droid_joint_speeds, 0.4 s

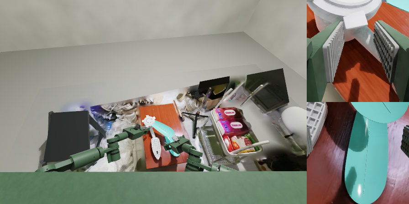R joints 107 -89 22 70 -9 -55 -134, 467 -125 122, 50 19 -85, 45 -89 7, 82. L joints -100 -99 139 -39 38 7 -61, 581 50 87, 54 -50 -67, -51 -84 21, 30. Torso joints 19. Base. Camera 114 2 1010, 62 -1 -79, 0 -100 0

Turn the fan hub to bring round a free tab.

[-0.27, 0.14, 0.11, 0.01, -0.22, 0.19, 0.32, 0.03, 0.09, -0.29, -0.35, 0.10, 0.32, 0.07, 0.09, 0.63, 0.000, 0.000, 0.000, 0.002]
